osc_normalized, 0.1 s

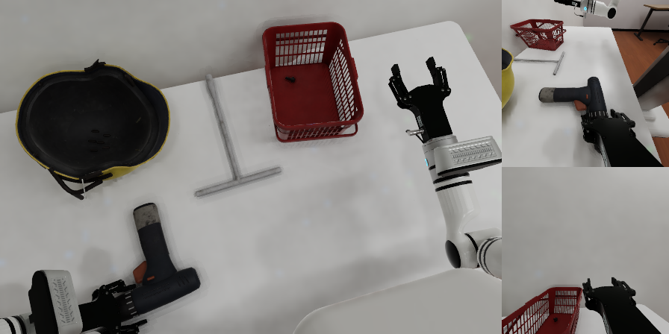R 472 -328 194, 99 -4 14, -4 -100 0, 62. L 226 262 31, 9 -61 -79, -99 -13 -1, 61. Camera 123 71 821, 36 -10 -93, -27 -96 0

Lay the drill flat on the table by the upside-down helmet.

[0.000, 0.000, 0.000, 0.000, 0.000, 0.000, -1.00, 0.000, 0.000, 0.002, 0.000, 0.000, 0.000, -1.00]
